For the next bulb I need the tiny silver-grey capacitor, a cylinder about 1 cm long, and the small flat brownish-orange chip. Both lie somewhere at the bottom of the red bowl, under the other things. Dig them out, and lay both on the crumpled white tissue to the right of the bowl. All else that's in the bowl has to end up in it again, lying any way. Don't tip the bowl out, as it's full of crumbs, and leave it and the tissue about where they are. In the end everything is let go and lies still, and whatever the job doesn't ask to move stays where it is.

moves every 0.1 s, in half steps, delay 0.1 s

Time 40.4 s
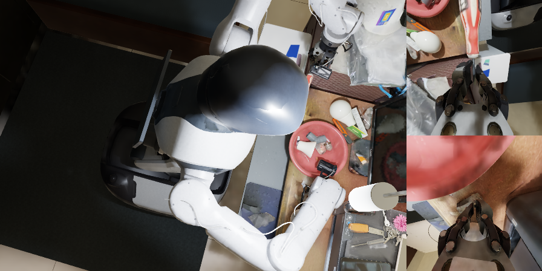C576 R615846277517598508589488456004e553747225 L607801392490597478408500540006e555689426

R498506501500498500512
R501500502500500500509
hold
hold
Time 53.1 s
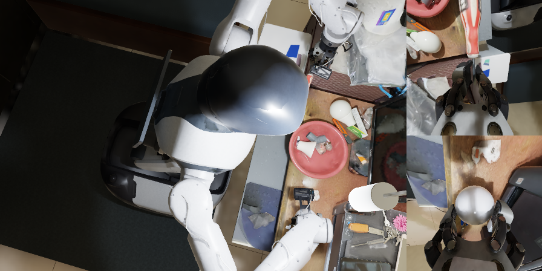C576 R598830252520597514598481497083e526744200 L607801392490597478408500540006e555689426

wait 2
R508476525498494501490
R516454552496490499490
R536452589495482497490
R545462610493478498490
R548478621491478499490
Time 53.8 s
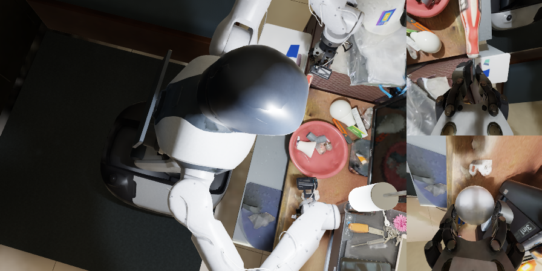C576 R603822267518598512598481507083e536742207 L607801392490597478408500540006e555689426

R551490624491478499490
R550496627493478498490
R548498627493478498490e576516608
R544512622492476500490e565524616
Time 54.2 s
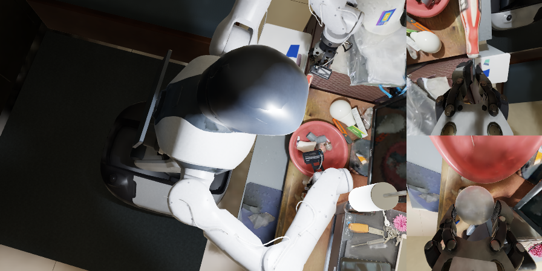C576 R613820287517598509596481521083e551741223 L607801392490597478408500540006e555689426

R545526624492476500490
R533556592496486499490
R520578565
R505578528
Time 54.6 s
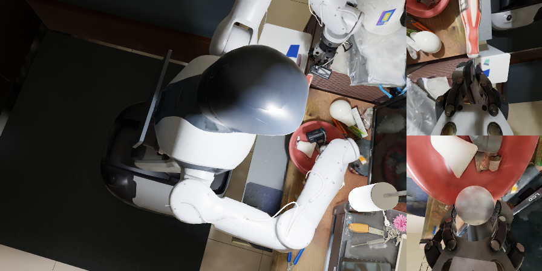C576 R622830308518598507592481533083e560747244 L607801392490597478408500540006e555689426

R498562515
R500548506e503510522
R497540503e504502520
R499520498498498501514
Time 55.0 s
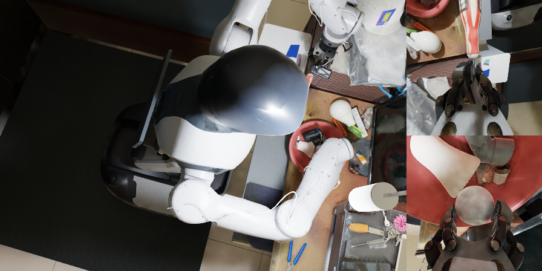C576 R621840310516598508593482533083e561752249 L607801392490597478408500540006e555689426

R502506499498498501514
R503500501498500501512
hold
hold
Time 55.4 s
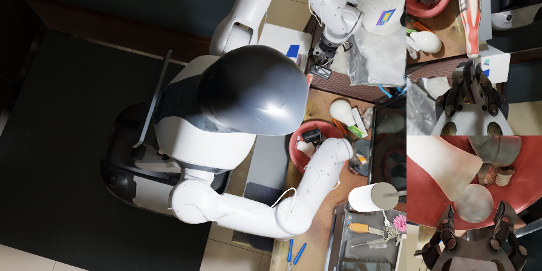C576 R622841310516598507592483534096e561751250 L607801392490597478408500540006e555689426

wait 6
R493464498
R486426496502502499500
R479398473504510501500 Le511478467
R469394447503516503500 Le515470455
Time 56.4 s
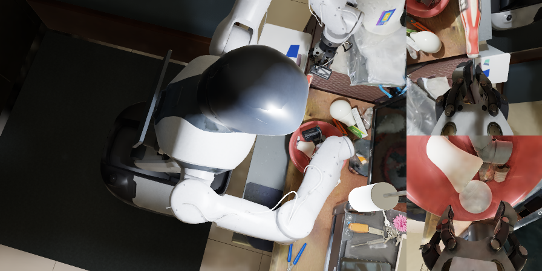C576 R618829309514599507594484531096e560746244 L607800392491597477408501540006e556688423

R461428409502526506460 L500506473506476505495
R454464387504534507460 L506512437506450505495
R449492369505536511460 L505512415508440506495
R446498368505536511460 L502514413511434507495
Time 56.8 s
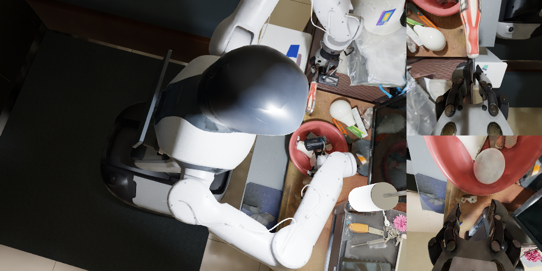C576 R608820289510599507599490510052e552739226 L609802381495597477400497510006e561682410

R451500369503530510470 L504516411511432507495e530472382
R453500368502524508485e418510411 L502518411511430507495
R456502367502520506500e411514417 L500520412511432507495
R458506371504518505500 L498522415511436507495
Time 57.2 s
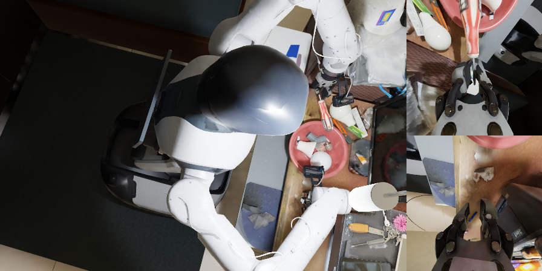C576 R599820262505600507600495492022e537739208 L611804364502598483410495458006e567678389

R459508368503516503500 L498534400508452506495e532522435
R458508366503516503500 L500546385506462505495e543538445
R459520370503516503500 L496566401501472504495
R463534373501516504500 L494582428501482504495
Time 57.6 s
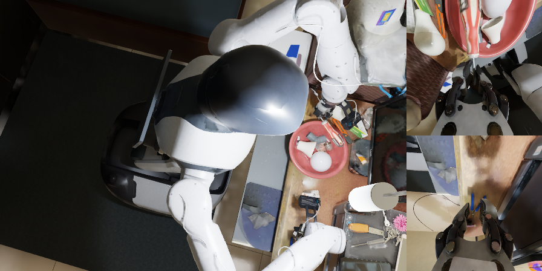C576 R591822236504600509599498484022e521741198 L611813343505599488428495431006e573683376

R469562401501512504500 L494574466501492504495
R475582428501506502500 L496560487
R479574460 L500532500e520524504
R487558477 L499510503e509510510
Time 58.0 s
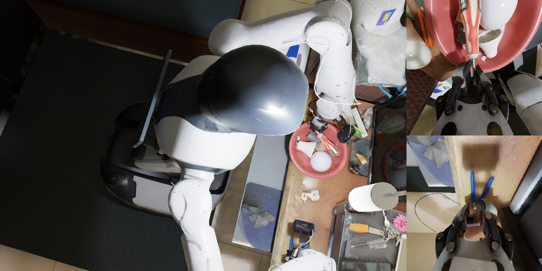C576 R587835220503600509598499479022e514744195 L610825339504599489430495428006e580691370

R495530491
R496512499
hold
hold
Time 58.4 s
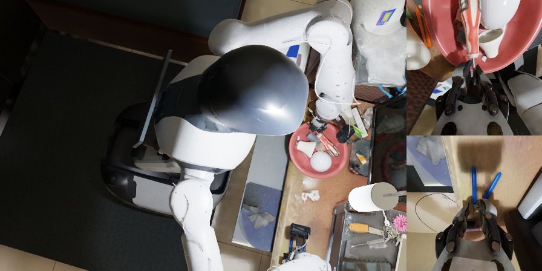C576 R586839219502600509598500479022e514747195 L610825339504599489430494428006e581692371

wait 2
R501518504
R501538504
R497544503 L503522501496500495495
R497538503 L503544503491500490495
R499524503 L496550508494498494495
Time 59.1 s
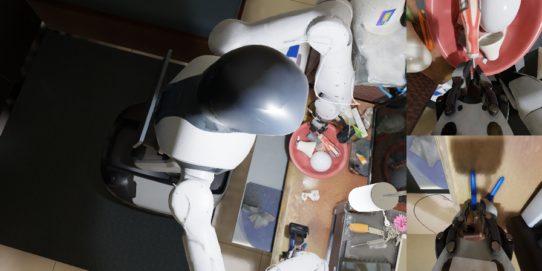C576 R586846220503600509598499479022e515749196 L611829339508599485430495429006e582694371

R498514501 L494542508
R497506499500500500478e507490502 L496524501498500501515
R497504499500502500478e506490500 L501508502500500500515e506510506
R497504497498500501490 L503502501500500500511
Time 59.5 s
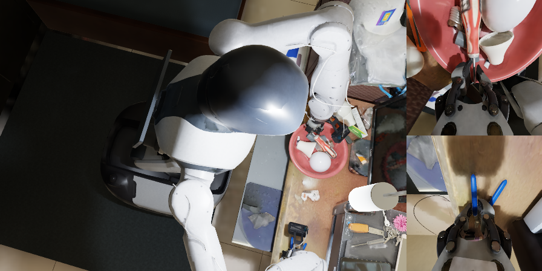C576 R587848221503599510598499478011e516749196 L610834339509598484430495428012e585698371

R497504497499500503490
R497504497499500503490
R497504497
R495504497
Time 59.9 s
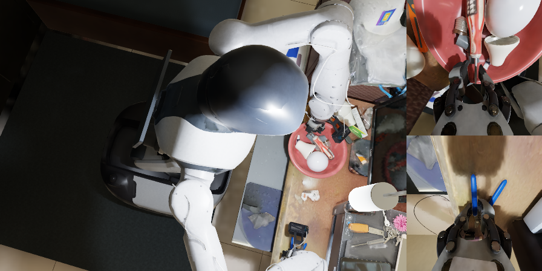C576 R587848221503599510598499478012e516748196 L611834339509598484430494428019e585699372

R495472497
R494442495
R505434496
R507442496
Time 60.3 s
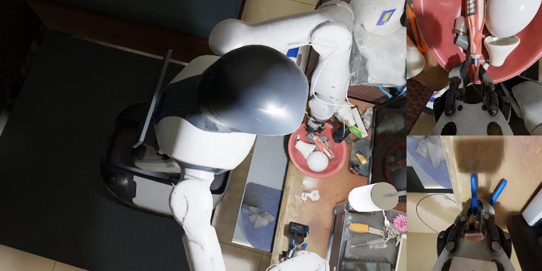C576 R586840221502600510598501478012e515746195 L611834339509598484430494428019e585699372

R503468497
R503488497
hold
hold
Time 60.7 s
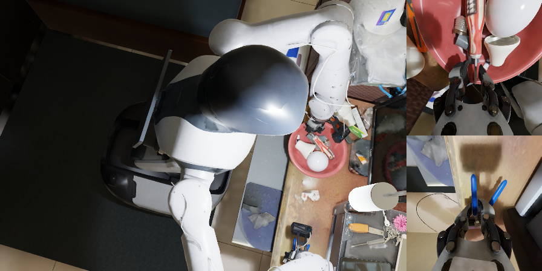C576 R586836220502600510598500478012e513743195 L611834340509598484430494428019e585698373

R502466512500496500490 L497468505
R503434524501494497490 L493434511
R515438569505486494490 L490406528499502496500
R520460603506480494490 L483396545499506496500
